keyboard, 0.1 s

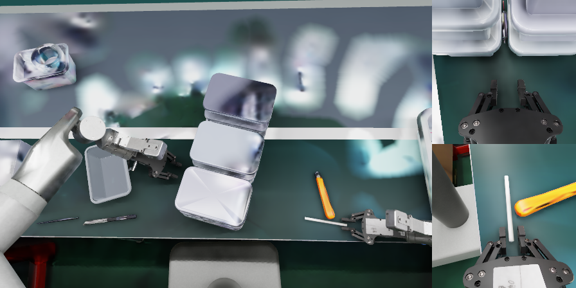R 335 835 75, -85 50 15, 18 0 98, 16. L -151 797 228, 72 67 -20, -27 0 -96, 29. Camera 849, -3 93 36, 100 4 0

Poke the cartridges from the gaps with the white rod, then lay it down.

R> r1 w1 L> x1
